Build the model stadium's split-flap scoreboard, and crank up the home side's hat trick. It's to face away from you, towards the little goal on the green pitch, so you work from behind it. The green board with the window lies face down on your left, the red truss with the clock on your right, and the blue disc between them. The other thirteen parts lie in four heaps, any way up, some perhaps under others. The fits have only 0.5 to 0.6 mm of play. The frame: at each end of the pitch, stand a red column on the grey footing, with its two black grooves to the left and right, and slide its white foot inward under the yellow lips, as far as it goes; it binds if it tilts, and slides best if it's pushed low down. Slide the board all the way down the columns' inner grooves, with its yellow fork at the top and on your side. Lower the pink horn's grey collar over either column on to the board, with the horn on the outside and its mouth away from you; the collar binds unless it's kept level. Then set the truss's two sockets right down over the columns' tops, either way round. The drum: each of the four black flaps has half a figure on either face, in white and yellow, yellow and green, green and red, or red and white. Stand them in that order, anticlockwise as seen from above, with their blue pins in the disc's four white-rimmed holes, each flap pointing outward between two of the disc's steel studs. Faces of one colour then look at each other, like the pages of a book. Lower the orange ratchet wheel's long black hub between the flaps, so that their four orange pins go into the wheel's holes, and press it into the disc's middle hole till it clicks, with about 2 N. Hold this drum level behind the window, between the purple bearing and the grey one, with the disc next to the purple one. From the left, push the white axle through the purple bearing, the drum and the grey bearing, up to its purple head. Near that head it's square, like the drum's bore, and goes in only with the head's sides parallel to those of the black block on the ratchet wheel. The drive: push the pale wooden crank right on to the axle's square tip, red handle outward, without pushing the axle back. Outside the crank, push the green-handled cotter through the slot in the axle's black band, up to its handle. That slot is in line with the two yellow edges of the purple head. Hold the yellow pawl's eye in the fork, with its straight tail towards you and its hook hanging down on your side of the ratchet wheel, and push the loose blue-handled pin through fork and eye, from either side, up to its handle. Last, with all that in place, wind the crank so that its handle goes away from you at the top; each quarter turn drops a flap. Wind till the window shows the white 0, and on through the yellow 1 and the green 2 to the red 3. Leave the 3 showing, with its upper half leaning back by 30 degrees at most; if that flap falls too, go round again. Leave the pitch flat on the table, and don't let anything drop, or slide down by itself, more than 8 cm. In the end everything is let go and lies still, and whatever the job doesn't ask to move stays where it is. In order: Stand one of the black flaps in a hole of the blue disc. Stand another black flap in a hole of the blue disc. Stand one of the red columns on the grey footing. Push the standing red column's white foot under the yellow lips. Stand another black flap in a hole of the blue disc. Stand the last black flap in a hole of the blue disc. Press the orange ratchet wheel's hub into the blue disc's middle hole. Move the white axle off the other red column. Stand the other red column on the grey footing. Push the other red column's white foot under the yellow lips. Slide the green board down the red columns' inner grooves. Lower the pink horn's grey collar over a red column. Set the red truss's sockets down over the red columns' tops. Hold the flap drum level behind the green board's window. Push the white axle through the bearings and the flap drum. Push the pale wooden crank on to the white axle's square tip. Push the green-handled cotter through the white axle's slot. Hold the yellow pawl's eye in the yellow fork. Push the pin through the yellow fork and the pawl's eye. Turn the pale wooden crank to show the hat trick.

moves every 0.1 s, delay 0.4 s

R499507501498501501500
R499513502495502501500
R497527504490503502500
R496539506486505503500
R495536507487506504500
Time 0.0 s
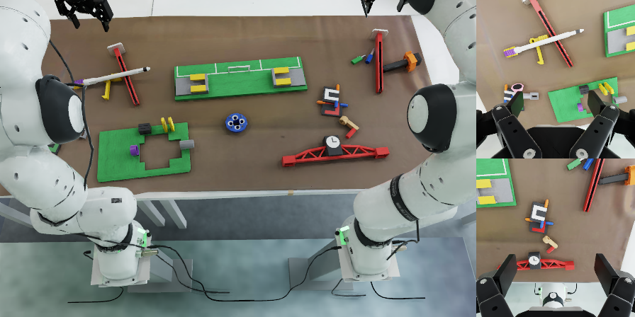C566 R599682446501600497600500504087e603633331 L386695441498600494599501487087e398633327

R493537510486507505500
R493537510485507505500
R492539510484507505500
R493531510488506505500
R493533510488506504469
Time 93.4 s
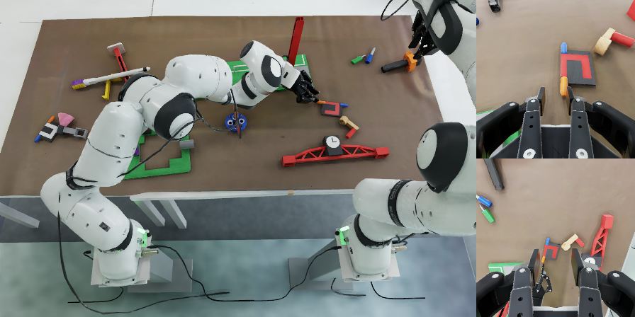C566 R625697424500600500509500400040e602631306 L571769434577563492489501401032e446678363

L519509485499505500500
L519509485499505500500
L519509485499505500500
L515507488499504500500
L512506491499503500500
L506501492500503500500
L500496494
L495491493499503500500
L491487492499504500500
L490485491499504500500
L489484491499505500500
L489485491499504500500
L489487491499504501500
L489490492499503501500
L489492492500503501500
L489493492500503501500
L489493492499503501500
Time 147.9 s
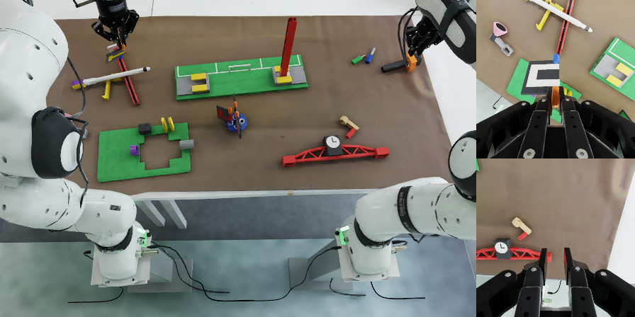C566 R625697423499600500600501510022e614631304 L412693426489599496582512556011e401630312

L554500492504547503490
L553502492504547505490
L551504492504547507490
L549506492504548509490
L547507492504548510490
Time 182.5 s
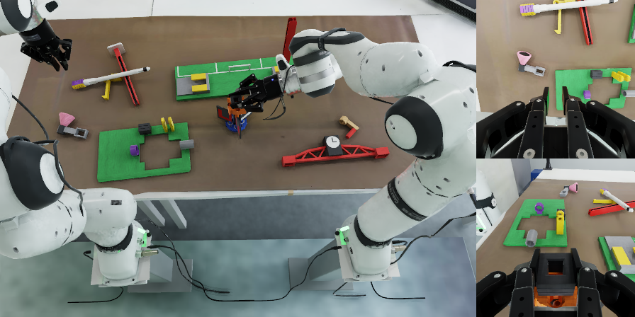C566 R490735405407534484484501599037e591635334 L368698409501600501600499510021e397631292

R501521500
R500517501
R500516500
R501516500500499498490
R501517500
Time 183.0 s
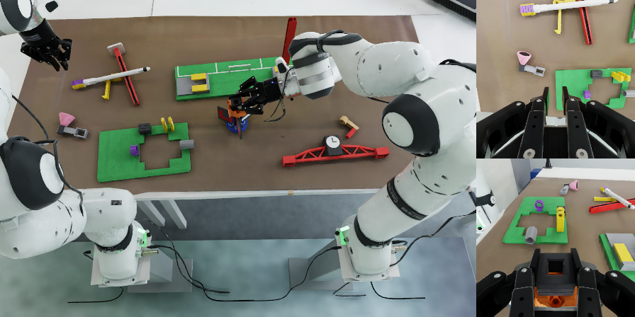C566 R490738404407534485484501599037e590635335 L368698409501600501600499510021e397631292

R501519500
R502521499500499497490
R502521499500499497490
R502521499500499497490
R502521500500499497490
R502521500500499497490
R502521500500499497490
R502521500500499497490
R502521500500499497490
R502521500500499497490
R502517499500499498516 L498505503500497500508
R501513499500499498516 L495510507500493499508
R501509499500500499516 L490524515501484498516
R500503499500500500512 L485536523500476498509
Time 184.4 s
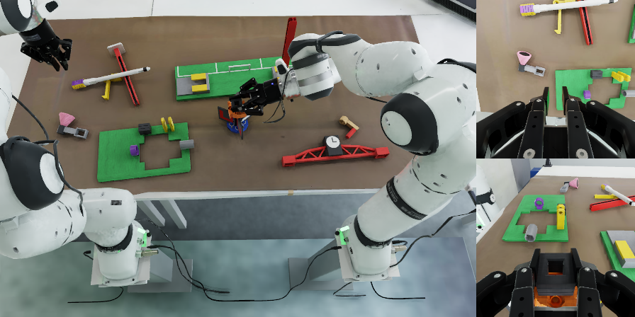C566 R490739404407534485484502599037e590635336 L368698409501600501600499510021e397631292

R499499500 L480551532500467496517
R499496501 L476561539499461495509
R502495501 L474566543499458494517
R504494502 L472568545498456493509
R513489503 L471568546498455493510
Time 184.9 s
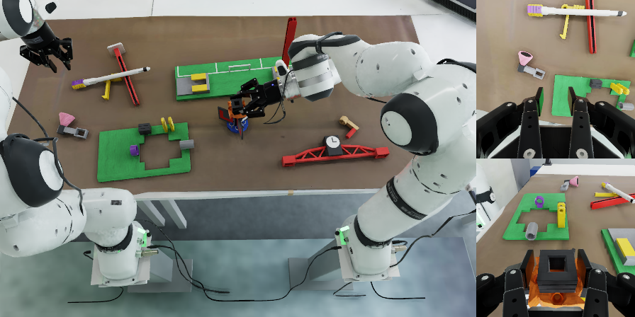C566 R490740404408535485485503599053e590635336 L365703412501600503597498526037e396631295

R521485503 L471567546498455492500
R536480502500499498500 L470565547497455492500
R549475500500498495500 L468564548497455492500
R564472498499497490500 L467565549496454492500
R573469497499498486500 L467566550496454492500
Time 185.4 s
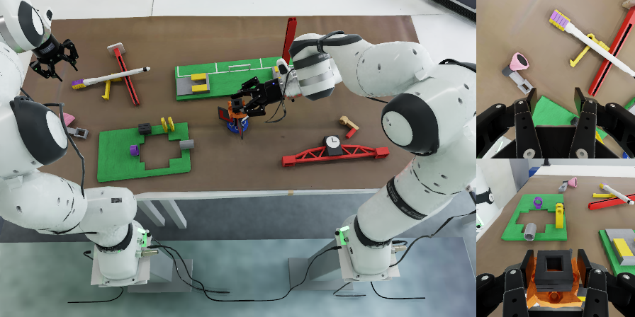C566 R491739405407535486486502599053e591635335 L356726424505600505569493572055e394631312

R579469497499498482500 L469563547496458493500
R582471496499498479500 L470558544497462493500
R583473495499499478500 L476546536497471494500
R584475496499499477500 L480535528498478495500
R584477497499500477500 L485521520499487496500
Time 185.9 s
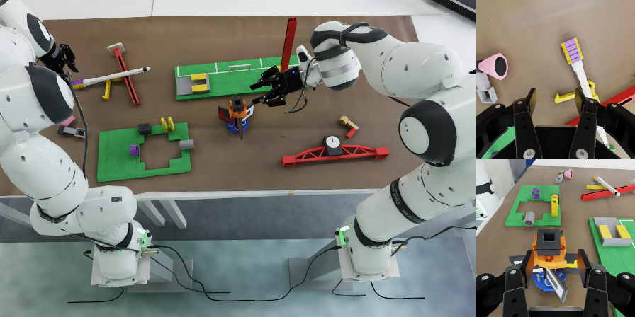C566 R510732410411544488486500599053e598632326 L347749438509599507518491598056e390636334

R584478499499500476500 L490512514500492497500
R584477501499500476500 L492507509500496497500
R585476504499500476500 L494505507501497497500
R586476505499500475500 L494506505500498497500
R587476506499501475500 L495507505500498497500
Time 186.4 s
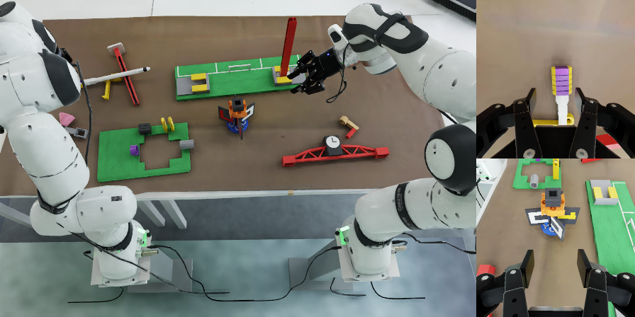C566 R540722413426566490487500599053e605630310 L340762447511599507487495599056e386643349

R587476506498501475500 L495507504
R588475506498501475500 L497506503
R589475506498502474500 L500504502
R590475506499502474500 L502501502
R591475506499503474500 L503499501
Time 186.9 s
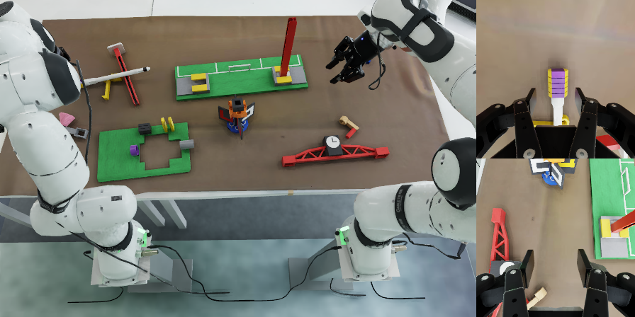C566 R570713416448585494487500599053e607631302 L339762448511599508484494599056e386644350

R591474505499503474500 L502498500
R585476505498503476500 L501498499
R579478504498503478500 L500499498
R563484504497503482500 L501499498
R551489503497503486500 L501499498
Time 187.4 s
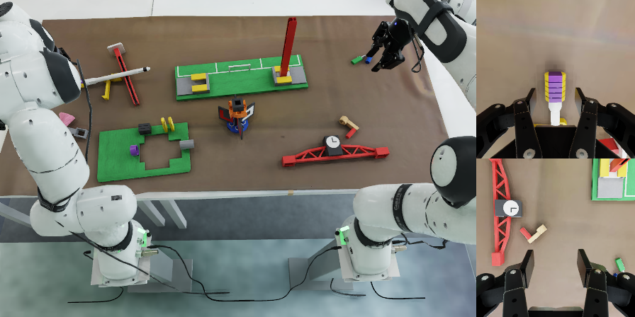C566 R600704420474597498488499599053e607631301 L338764449513599507484495599056e385646352

R535494502496502490500 L501499498
R526498501496502492500 L501499498
R520499501495501494500 L501499498
R518500501495502495500 L501499498
R517500501495502495500 L501499498
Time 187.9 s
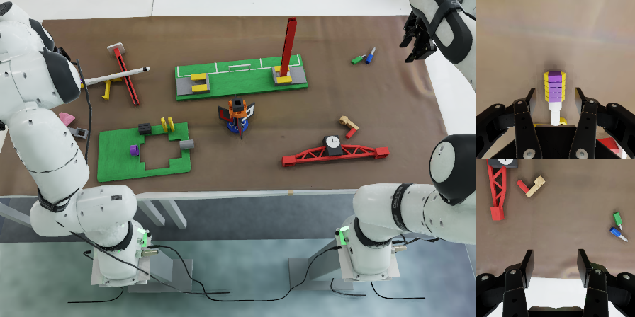C566 R620697422494600502490497599053e606631301 L338764449513599507485495599056e385646352

R517500500496502495500 L501499498
R514500501496502496500 L501499498
R509500501498501498500 L501499498
R504499501 L501499498
L501499498
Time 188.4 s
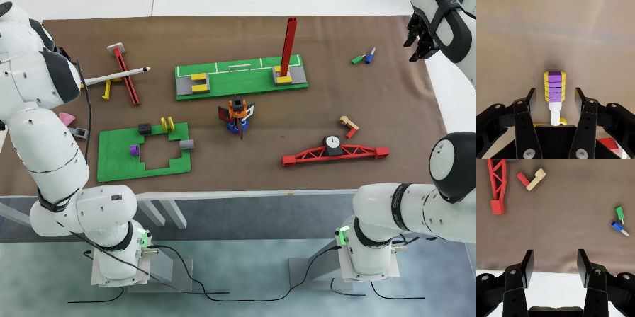C566 R623697422497600501490499599053e606631302 L338764449513599507485495599056e385646352

R498499499 L501498499
R497499498
R497500498
R498500498
R499500498
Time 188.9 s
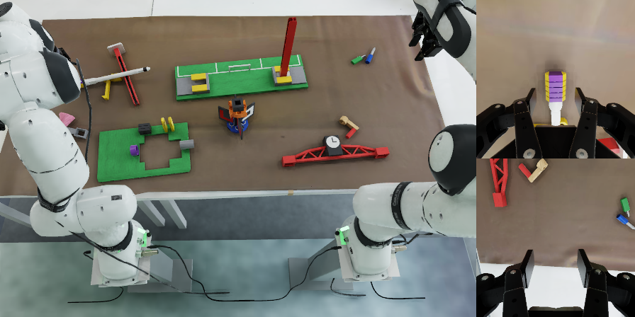C566 R626697423500600498491502600053e607631305 L338764449513599507484495599056e385646352

R500500498
R500500498
R500500498
R499500498
R499500498
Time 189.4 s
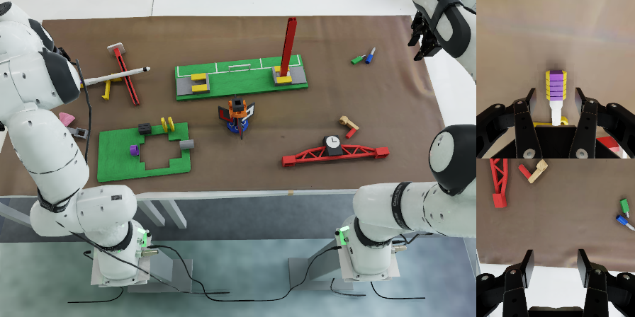C566 R626697423499600498491502600053e607631305 L339763449513599508484495599056e385645351

R499500498
R499501498
R499502498
R500502499
hold
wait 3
